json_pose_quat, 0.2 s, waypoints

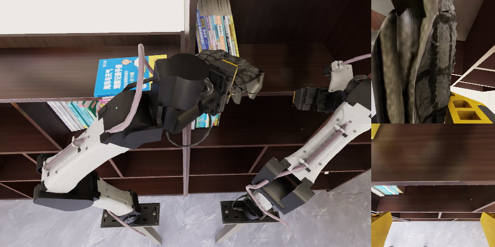R 249 -380 69, 78 1 -63, 0 -100 -2, 93. L 171 -84 234, 72 -67 -17, 18 -6 98, 13. Camera -166 19 549, 56 -1 -83, -3 -100 0
{"right": {"position": [0.249, -0.380, 0.069], "rotation": [0.008, -0.902, 0.004, -0.432], "gripper": 0.093}, "left": {"position": [0.171, -0.084, 0.234], "rotation": [0.600, 0.690, 0.333, 0.231], "gripper": 0.013}}

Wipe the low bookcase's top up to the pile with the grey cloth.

{"right": {"rotation": [0.006, -0.903, 0.004, -0.430], "gripper": 0.094}, "left": {"position": [0.154, -0.045, 0.235], "rotation": [0.594, 0.694, 0.325, 0.244], "gripper": 0.007}}
